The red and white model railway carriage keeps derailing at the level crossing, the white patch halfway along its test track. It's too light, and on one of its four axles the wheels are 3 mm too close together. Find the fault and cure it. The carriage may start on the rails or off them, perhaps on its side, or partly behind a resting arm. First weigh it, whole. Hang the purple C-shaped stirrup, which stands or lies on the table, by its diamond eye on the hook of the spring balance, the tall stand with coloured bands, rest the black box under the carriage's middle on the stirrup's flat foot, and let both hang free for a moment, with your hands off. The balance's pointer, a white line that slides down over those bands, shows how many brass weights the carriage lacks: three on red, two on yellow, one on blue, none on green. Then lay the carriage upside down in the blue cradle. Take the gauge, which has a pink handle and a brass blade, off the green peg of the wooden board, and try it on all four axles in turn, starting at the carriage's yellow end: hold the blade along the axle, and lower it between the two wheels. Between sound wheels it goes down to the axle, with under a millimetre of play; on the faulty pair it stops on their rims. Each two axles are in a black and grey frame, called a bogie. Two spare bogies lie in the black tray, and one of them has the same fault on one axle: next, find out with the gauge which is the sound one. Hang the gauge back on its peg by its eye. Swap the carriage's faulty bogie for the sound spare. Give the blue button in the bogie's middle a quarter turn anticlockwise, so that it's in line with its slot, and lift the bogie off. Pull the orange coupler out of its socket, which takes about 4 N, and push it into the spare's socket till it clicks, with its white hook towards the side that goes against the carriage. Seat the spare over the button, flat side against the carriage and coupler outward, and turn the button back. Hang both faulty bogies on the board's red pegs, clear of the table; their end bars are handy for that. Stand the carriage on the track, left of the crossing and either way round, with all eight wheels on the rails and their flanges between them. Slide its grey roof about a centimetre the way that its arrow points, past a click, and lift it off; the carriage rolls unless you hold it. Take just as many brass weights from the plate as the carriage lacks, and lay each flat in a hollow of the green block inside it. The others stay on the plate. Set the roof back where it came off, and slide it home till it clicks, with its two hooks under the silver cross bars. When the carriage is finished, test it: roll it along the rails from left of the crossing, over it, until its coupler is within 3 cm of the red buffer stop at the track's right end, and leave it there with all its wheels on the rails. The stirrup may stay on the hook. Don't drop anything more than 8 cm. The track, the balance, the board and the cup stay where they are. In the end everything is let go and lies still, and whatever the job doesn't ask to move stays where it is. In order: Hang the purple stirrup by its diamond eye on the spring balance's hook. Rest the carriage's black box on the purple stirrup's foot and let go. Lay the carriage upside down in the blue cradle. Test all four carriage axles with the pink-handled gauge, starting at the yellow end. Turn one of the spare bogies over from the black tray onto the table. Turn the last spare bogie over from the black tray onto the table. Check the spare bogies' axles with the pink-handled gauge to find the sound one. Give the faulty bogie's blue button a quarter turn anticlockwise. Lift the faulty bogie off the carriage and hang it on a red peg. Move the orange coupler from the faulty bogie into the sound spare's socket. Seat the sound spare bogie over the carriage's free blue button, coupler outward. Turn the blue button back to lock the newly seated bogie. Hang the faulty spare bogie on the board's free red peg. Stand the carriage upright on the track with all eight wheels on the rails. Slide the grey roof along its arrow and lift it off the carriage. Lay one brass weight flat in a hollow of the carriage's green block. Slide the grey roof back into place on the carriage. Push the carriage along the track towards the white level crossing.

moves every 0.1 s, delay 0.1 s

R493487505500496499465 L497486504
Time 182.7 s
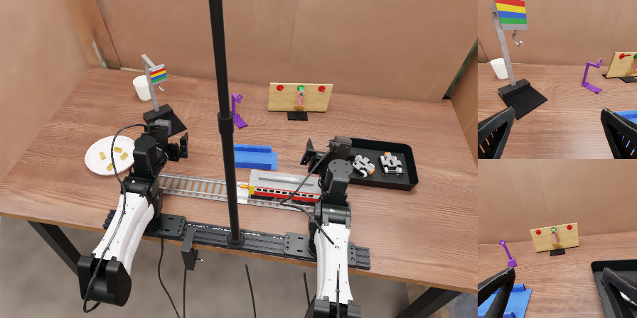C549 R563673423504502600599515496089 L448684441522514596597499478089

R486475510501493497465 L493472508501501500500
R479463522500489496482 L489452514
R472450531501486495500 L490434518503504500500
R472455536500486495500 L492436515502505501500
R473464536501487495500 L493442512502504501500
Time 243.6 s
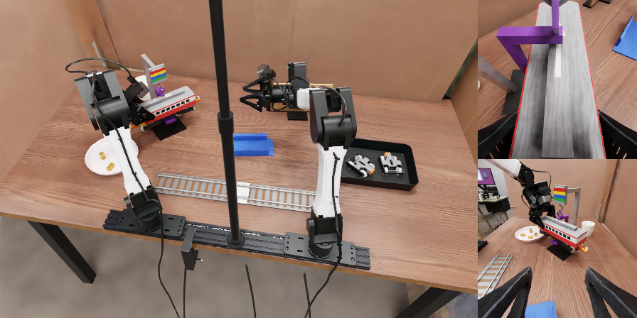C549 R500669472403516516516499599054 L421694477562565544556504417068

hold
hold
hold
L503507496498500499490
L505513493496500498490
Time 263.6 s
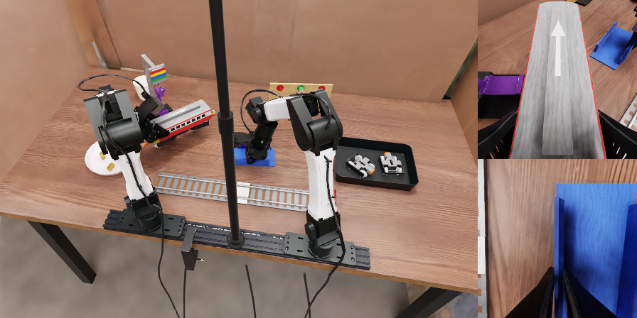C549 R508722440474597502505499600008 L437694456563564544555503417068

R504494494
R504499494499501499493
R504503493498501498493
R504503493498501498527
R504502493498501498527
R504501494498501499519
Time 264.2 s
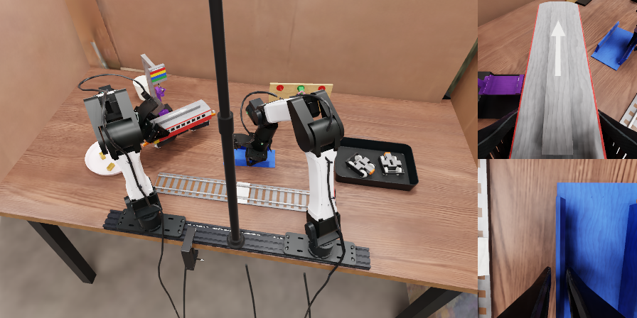C549 R508723438475597501506500600033 L437694456563564544555503417068

R503497498
R503496499
R503496499
R506481506503500500500
R509465513506501501500
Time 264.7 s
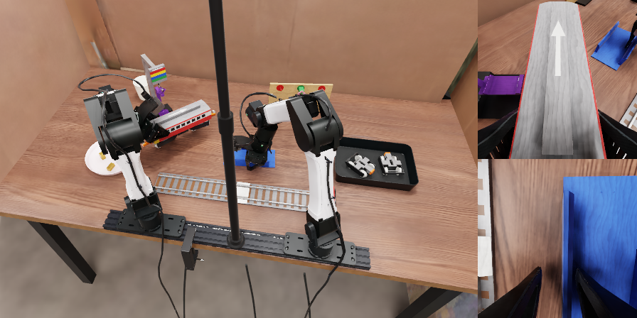C549 R508724437476597499507503600034 L437694456563564544555503417068

R509459513507500502500
R506456515508500503500
R504462512507499502500
R503469508505498501500
R501475510506498502500
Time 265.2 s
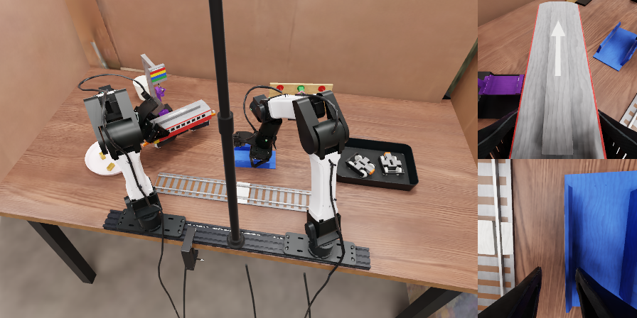C549 R512716435477597496509506599034 L437694456563564544555503417068

R499478514508498503500
R499479515508499503500
R499480514507499503500
R498481514507499503500
R498480515508499503500
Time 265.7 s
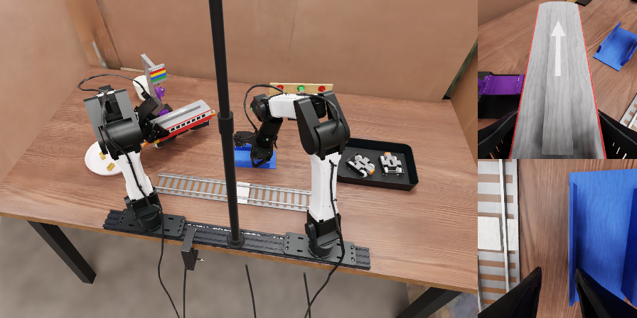C549 R512715434478597496508506599034 L437694456563564544555503417068

R498483511506499502500
R499490507504499501500
R500497503
hold
hold
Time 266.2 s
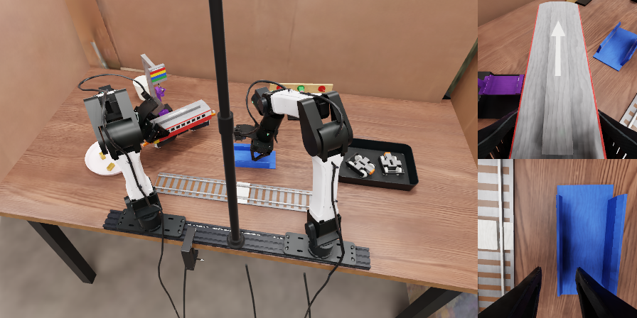C549 R512710438476597501507500600034 L437694456563564544555503417068

L502494500497498498490
L504487500494495496490
L508484498489493492490
L512484495485491490490
L515485492482490489490
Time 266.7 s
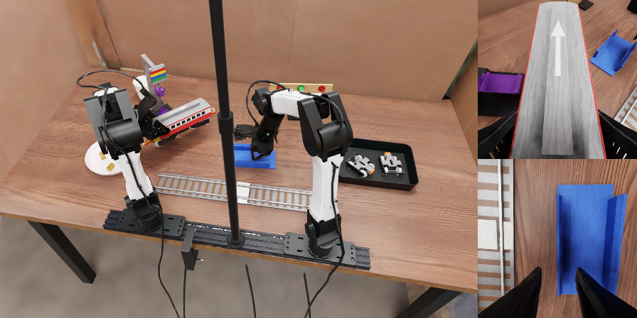C549 R512710438476597501507500600034 L438691456564565541559492420068

L515485492482489488490
L515484493482489488490
L515483493482489488490
L515485495481489488490
L515489496481489488490
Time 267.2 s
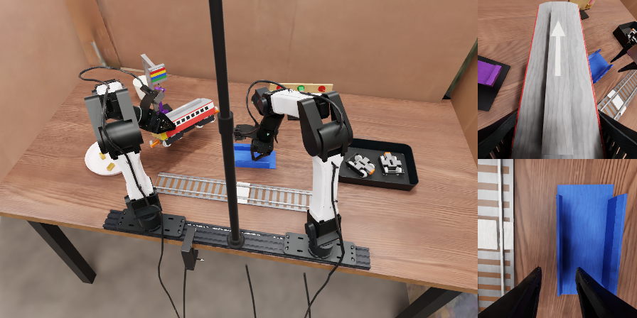C549 R512710438476597501507500600034 L443687452570564532565462434068

L516489496480489488490
L517489495478489487490
L518489496478489487490
L517490498479488487490
L517491499478488487490
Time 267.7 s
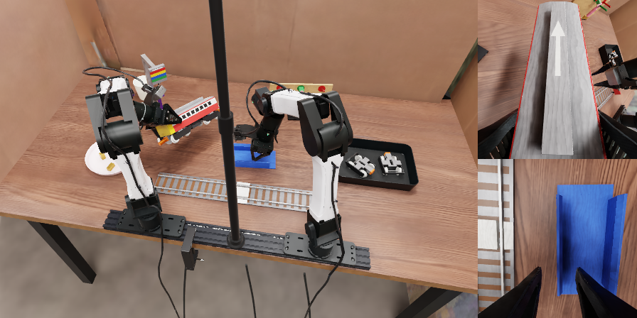C549 R512710438476597501507500600034 L450683451576559526565435459068

L518491499478488487490
R499497501502498504540 L518491501478489487490
R498494502505496507540 L518491502479489486490
R495485508510493512536 L518495500478489487490
R492478510513491516517 L518500497477490487490
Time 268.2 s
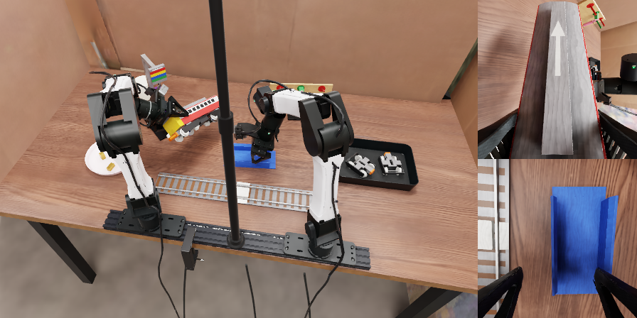C549 R512708440471595507506495600081 L456680451582553523557418488068

R490475511514489518508 L520501498475489486490
R489475510514488519500 L520501499475489486490
R488476508514487519500 L521501499474489485490
R487475508514486519500 L522501498472489485490
R487474507514486519500 L521502499472489486490
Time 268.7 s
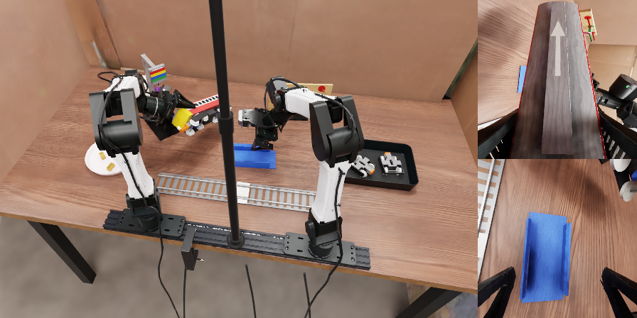C549 R509697450449583524499472596089 L463677454587545522543411514068

R487474507514486519500 L521502499472489486490
R487480507513486519500 L521503500472488486490
R486485507511486519500 L521503500472488486490
R486482508511487518500 L520502500472489486490
R486481508511488516500 L518500499473490487490
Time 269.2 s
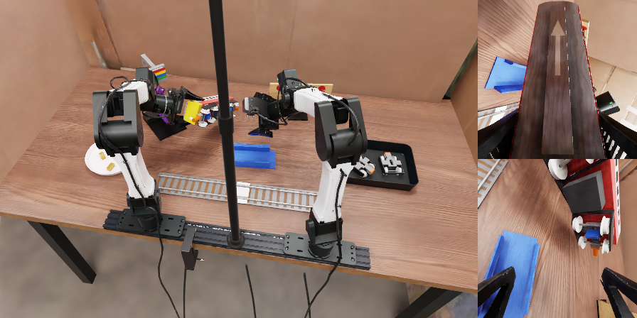C549 R506686458431564533496451587089 L470677459590536524525411539068

R488487505507490513500 L514500497478492490490
R484491504505490512500 L511502497480492492490
R481494505505491511500 L510504497483493494490
R480495505505492510500 L509503498485493495490
R483496503503493509500 L507504498487494496490
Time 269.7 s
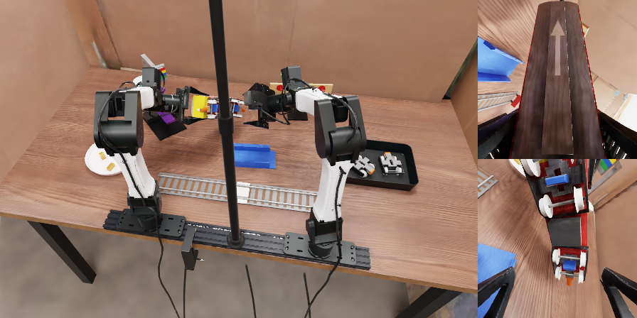C549 R501678463418546535496436577089 L476676462592529526508420560068

R484499500500494507500 L505504498489495498490
R486502498497495506500 L504505497493496499490
R485504498497496504500 L504505498495496499490
R484505500498496503500 L504505498495496499490
R483506501498497503500 L505505497493496499490
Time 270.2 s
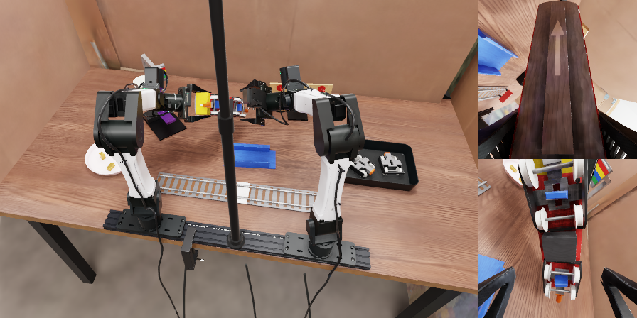C549 R499677464415541533497433575089 L478675463593526527501426567068

R484506502498497503500 L505504497494496499490
R486505502498498502500 L504505498495497499490
R489504501498498502500 L502506498496497500490
R491503501 L501506497498497501490
R492502501 L501507497499498502490
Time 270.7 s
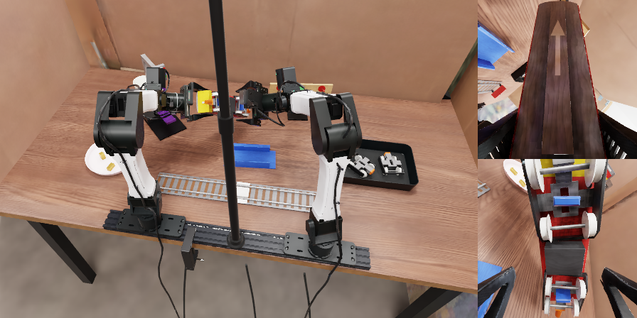C549 R496678465414540532497433574089 L479674463593524527498430572068

R492503500 L501508496500498502490
R492503500 L500507497501498503490
R494503500 L500506498501498503490
R496501500 L499501500502498502490
hold
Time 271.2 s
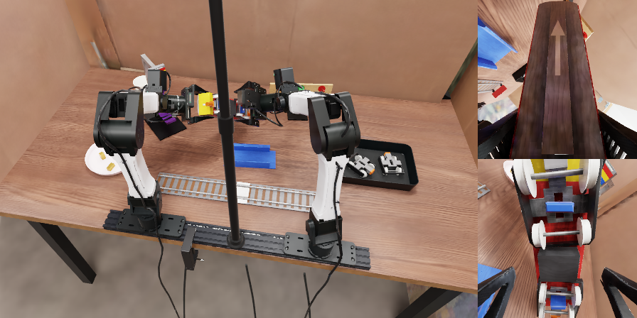C549 R495679465414540531497434575089 L480676462593526527498432573068

R499499499
hold
hold
hold
hold
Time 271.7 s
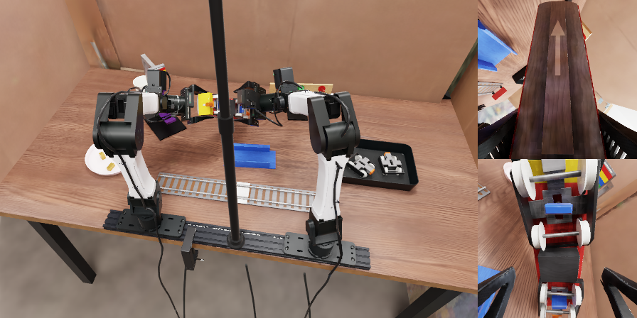C549 R494678465413539531497434575089 L479676462592526528498431572068

hold
R496503502
R493506505
R490508506
R489509507
R490508508500501500500
R491508509
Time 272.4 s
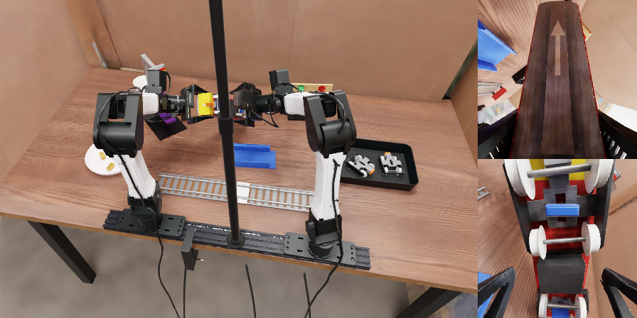C549 R490680466412538529496433574089 L479676462592526528498431572068

R492509509500502500500
R492509510
R495507508
R496506507499503499500
R496504507
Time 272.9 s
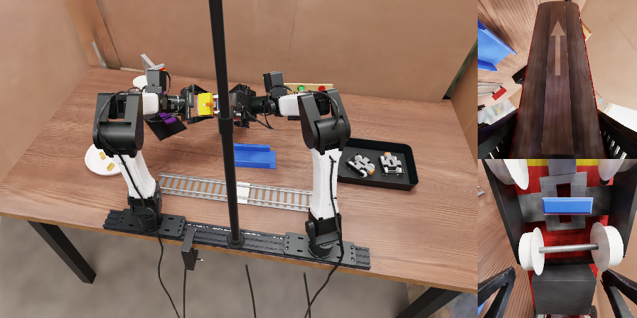C549 R486683468411536528496433575089 L479676462592526528498431572068

R495504507
R495505507
R495506507500503499500
R496505507500503499500
R498504506500503498500
